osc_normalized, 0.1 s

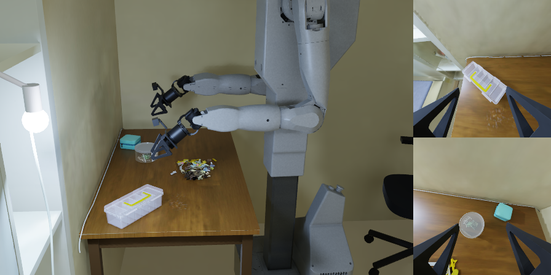R 603 -277 256, 78 -6 -62, 4 -99 14, 89. L 593 284 245, 78 9 -62, 0 -99 -13, 89. Base. Camera 547 1871 885, -9 -93 -34, -100 10 0

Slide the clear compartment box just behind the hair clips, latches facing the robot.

[0.000, 0.000, 0.000, 0.000, 0.000, 0.000, -0.98, 0.000, 0.000, 0.000, 0.000, 0.000, 0.000, -0.98, 0.025, -0.019, 0.000]
